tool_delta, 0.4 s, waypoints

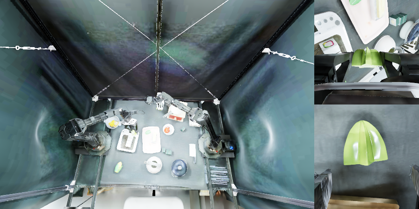R 49 1147 549, -9 99 10, 0 -10 100, 63. L -147 1077 289, 45 77 -45, 76 -60 -25, 43. Camera 1238, 2 90 44, 100 -2 0

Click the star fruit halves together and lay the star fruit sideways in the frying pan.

R498497512502500502501 L501500499500500500493
